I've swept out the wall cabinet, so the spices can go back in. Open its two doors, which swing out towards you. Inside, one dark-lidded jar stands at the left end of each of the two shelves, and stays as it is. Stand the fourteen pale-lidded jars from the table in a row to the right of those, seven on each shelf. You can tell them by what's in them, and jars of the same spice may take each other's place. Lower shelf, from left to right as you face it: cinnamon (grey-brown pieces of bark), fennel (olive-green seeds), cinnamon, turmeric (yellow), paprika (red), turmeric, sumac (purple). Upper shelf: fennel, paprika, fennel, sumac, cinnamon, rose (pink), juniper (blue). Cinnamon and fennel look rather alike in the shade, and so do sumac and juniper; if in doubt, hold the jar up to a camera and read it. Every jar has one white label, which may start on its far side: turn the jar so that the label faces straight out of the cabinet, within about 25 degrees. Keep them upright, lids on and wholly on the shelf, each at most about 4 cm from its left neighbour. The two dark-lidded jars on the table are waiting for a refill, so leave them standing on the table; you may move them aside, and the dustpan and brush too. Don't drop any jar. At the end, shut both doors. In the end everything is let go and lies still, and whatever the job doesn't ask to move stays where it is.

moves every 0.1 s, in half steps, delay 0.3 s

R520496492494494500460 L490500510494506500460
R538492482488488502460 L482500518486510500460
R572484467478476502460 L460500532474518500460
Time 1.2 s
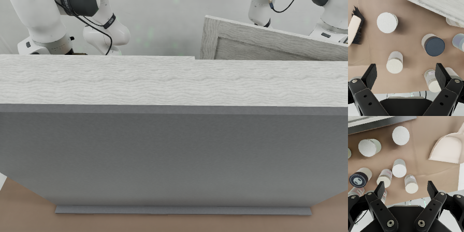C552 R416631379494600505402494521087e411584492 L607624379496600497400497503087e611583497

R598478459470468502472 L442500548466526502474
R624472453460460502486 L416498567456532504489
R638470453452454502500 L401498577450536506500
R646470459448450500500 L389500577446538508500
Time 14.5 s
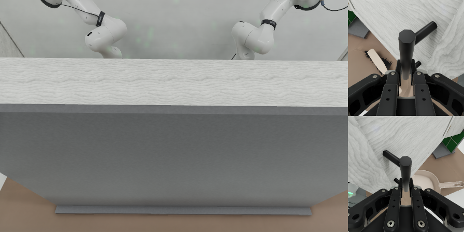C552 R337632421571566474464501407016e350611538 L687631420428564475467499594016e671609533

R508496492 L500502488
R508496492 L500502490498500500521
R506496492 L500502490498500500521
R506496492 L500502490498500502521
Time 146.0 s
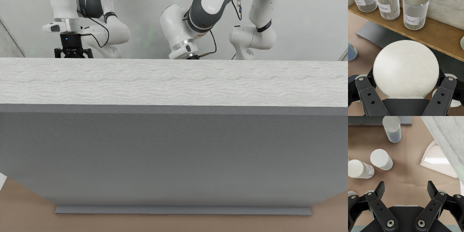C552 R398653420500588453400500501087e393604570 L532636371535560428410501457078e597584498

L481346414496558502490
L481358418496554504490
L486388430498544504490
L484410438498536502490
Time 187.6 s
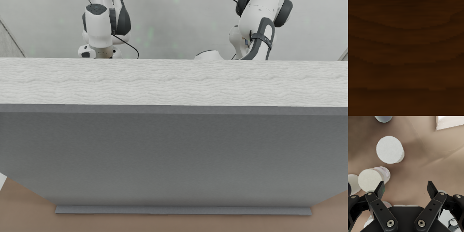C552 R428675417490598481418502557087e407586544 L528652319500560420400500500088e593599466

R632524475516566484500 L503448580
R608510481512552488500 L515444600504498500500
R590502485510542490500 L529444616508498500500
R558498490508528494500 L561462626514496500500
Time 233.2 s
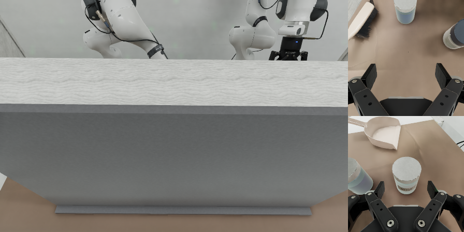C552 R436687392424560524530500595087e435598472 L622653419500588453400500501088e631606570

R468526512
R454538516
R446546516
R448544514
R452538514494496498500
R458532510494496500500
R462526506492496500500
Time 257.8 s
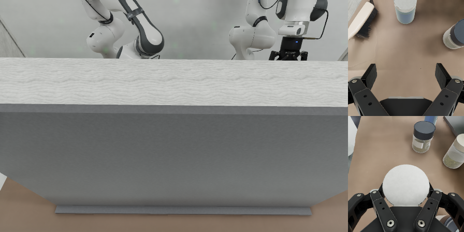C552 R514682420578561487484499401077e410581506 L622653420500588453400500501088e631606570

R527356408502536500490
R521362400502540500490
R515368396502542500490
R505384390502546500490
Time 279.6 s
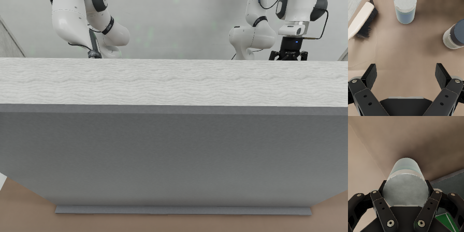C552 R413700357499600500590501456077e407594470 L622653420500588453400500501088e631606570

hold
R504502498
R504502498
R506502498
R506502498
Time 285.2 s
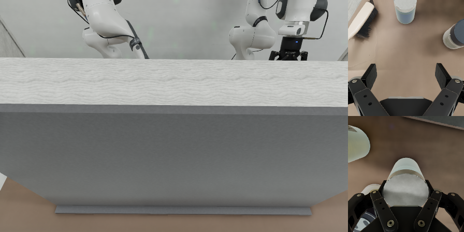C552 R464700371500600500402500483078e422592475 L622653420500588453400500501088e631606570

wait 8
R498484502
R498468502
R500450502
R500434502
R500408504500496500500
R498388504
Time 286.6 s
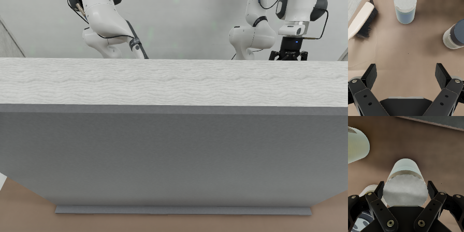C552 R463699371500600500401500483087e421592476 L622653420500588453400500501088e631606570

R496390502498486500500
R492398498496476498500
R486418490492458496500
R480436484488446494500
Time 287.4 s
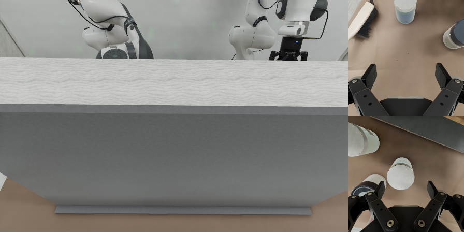C552 R460678367501600495407499464087e419588481 L622653420500588453400500501088e631606570

R480476506470422464500
R482488518468428462500
R486504530470440458500
R488516538470448454500
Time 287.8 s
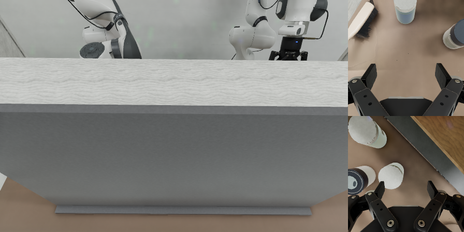C552 R456672361516598486431501428087e416587484 L622653420500588453400500501088e631606570

R490528546472458450500
R490538550472464448500
R492548554474474448500
R496554558476480448500
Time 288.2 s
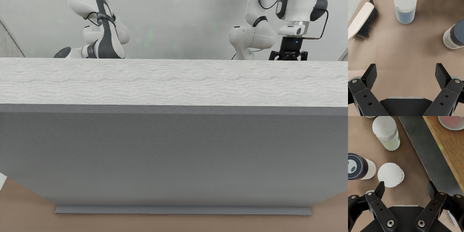C552 R454674363543589483458503410087e413585488 L622653420500588453400500501088e631606570

R500548554482488454500
R504538548486492460500
R506516528490496474500
R510500514492496484500
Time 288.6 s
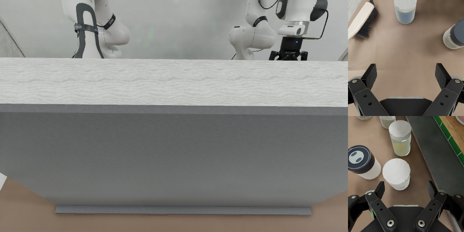C552 R452683370567572481471502404087e410585489 L622653420500588453400500501088e631606570

R512488504494498490500
R514484500494498490500
R512484498494500492500
R510484498494500492500
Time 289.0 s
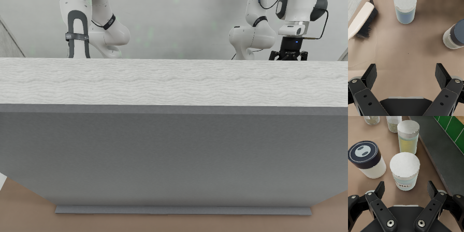C552 R451689375575564481473502404087e409585489 L622653420500588453400500501088e631606570

R508488500496500494500
R504490502
R502494504
R500496504
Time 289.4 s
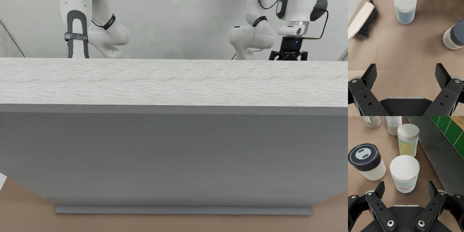C552 R452688374576561480474501404087e409585489 L622653420500588453400500501088e631606570

R498496504
R498498504
R498498504
R498498504
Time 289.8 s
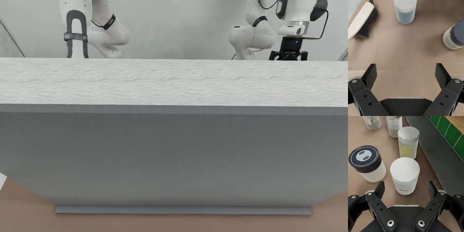C552 R453687374577560479474501404087e409585489 L622653420500588453400500501088e631606570

R498498504
hold
hold
hold
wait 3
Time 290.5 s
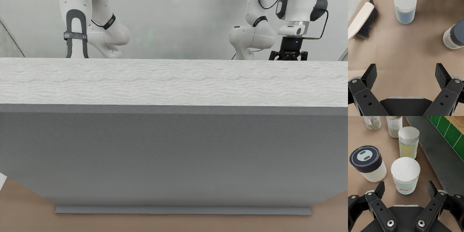C552 R452687375577560479474500404087e409584489 L622653420500588453400500501088e631606570

R502498496500508498500
R502496496498518496500
R504498504498530498500
R504502514498538504500
R506504524500534508500
R508504530502530508500
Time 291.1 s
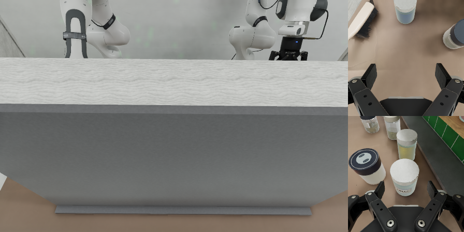C552 R452686374578558475469501405087e409584491 L622653420500588453400500501088e631606570

R518510518502520506500
R526520502504514504500
R536532482504510504500
R544542468502506504500
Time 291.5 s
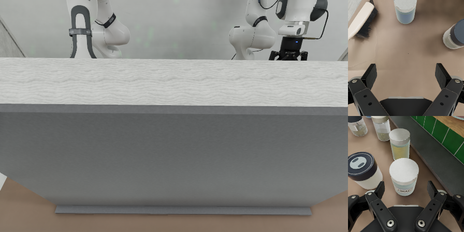C552 R453687376572558463454500411087e411582496 L622653420500588453400500501088e631606570

R546550460502504504500
R546552454
R544550450
R540546448
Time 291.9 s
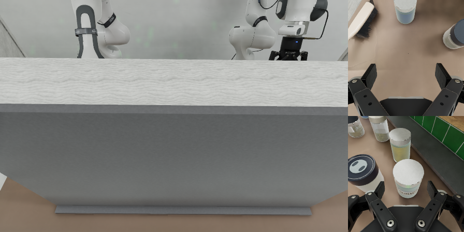C552 R457689377571559460451500413087e412582497 L622653420500588453400500501088e631606570

R540540452
R538538456
R532528462
R524522468
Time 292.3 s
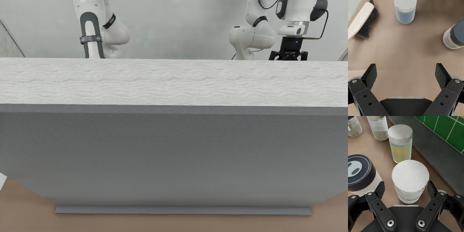C552 R462694375570559461450501413087e413584492 L622653420500588453400500501088e631606570

R518516472
R514512474
R512512474
R512512474
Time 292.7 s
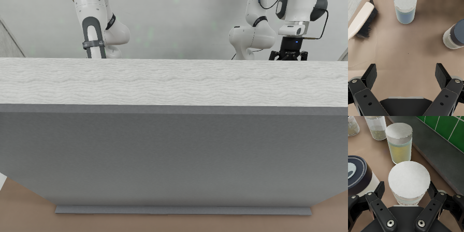C552 R465697373570559461450501413087e414585488 L622653420500588453400500501088e631606570

R512512476
R508512482
R504508490
R500502496
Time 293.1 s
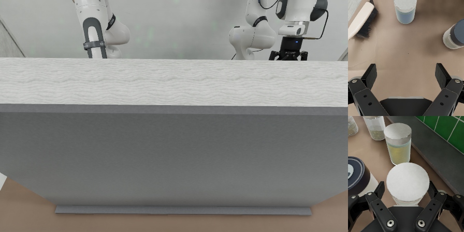C552 R466697371570560460450500413087e414586487 L622653420500588453400500501088e631606570

hold
R498494504
R498494504
R498494506
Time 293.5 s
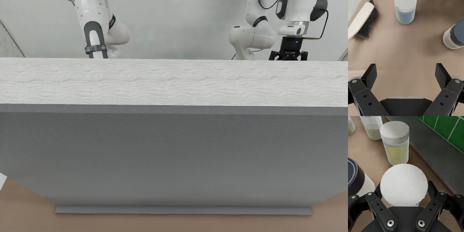C552 R467699369569560460450500413087e415587484 L622653420500588453400500501088e631606570

R498494506
R498494506
R498494506
R498494506
R498494506
R498496506
R498498506
R498502508
R498502506
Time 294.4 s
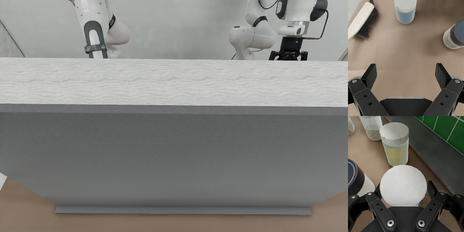C552 R467698369569560460450500413087e415587484 L622653420500588453400500501088e631606570

R498502506
hold
hold
hold
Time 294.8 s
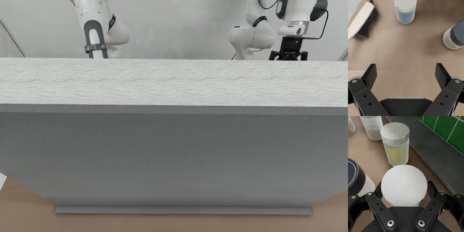C552 R467698369569560460450500413087e415586484 L622653420500588453400500501088e631606570

hold
hold
R500500498500500500460
R500500498500500500460
R500500498500500500460
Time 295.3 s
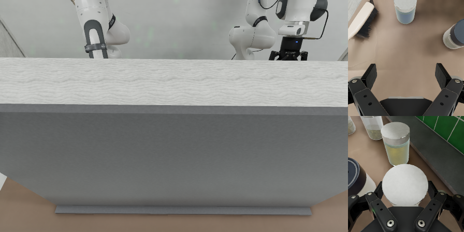C552 R467698370569560460450500413087e415586485 L622653420500588453400500501088e631606570

R500500498500500500460
R500500498500500500460
R500500498500500500460
R500500498
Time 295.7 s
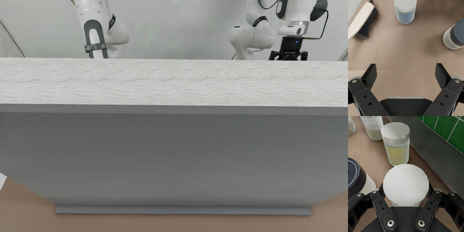C552 R467698370569560460450500413076e415586485 L622653420500588453400500501088e631606570

R500500498
R500500498
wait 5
R500474498
R500446498
R500404498
R500366500
R500342502
R500334506
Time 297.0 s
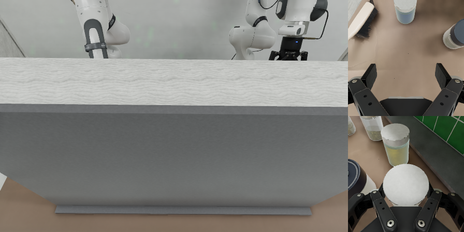C552 R467696369569560460450500414076e415586486 L622653420500588453400500501088e631606570

R500336504502500498490
R498340498502502500490
R496352478502508500490
R494360462502512500490
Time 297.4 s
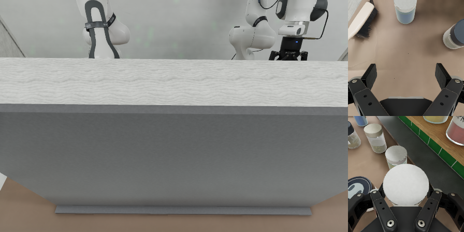C552 R467676368568560458449499414076e414583497 L622653420500588453400500501088e631606570

R494388436502520500490
R493414416504528500490
R489442388504540502490
R487460366502550502490
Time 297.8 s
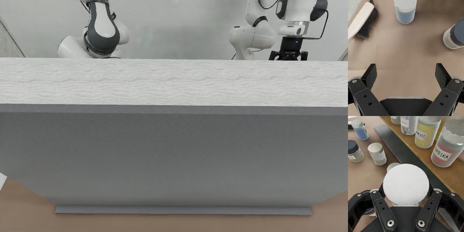C552 R467654366567559454444499417076e413581506 L622653420500588453400500501088e631606570

R477476362502556502490
R467484364502558502490
R447492388500558500490
R433492410498558498490
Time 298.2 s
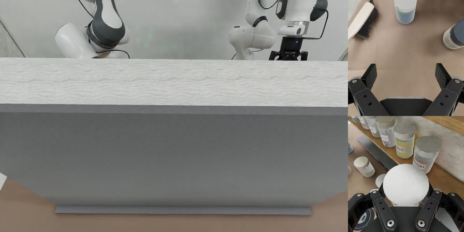C552 R463643354555560442427500431076e414581503 L622653420500588453400500501088e631606570

R420498445498556498490
R410500473498552500490
R398510505498548500490
R388518529498546500490
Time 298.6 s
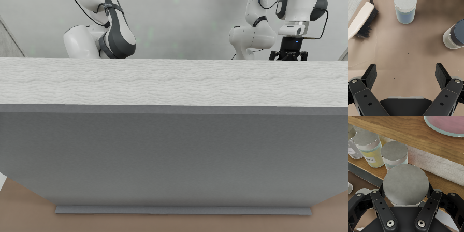C552 R455643339534561429410500457076e415583495 L622653420500588453400500501088e631606570

R382522555498542500490
R381520575496540502490
R399514579496530502490
R419510577496524502490
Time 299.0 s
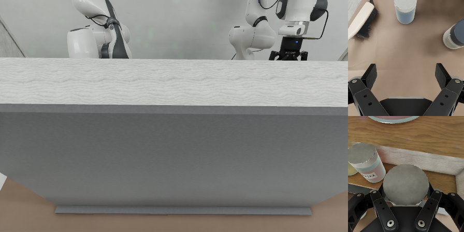C552 R439646337515561422402501482076e413583495 L622653420500588453400500501088e631606570

R456502556496512502490
R486494536496506502490
R502490518
R508488508
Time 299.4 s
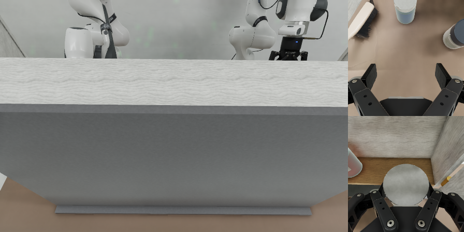C552 R421650347501562421400501500076e412581503 L622653420500588453400500501088e631606570

R506488504
R504488504
R502488504
R500492504
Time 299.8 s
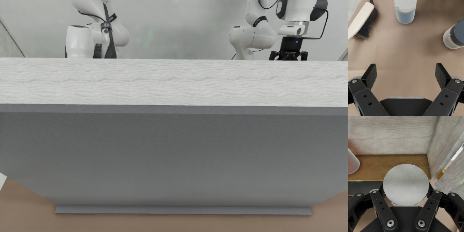C552 R422650349500561421400501501076e413581505 L622653420500588453400500501088e631606570

R500494504
hold
hold
hold
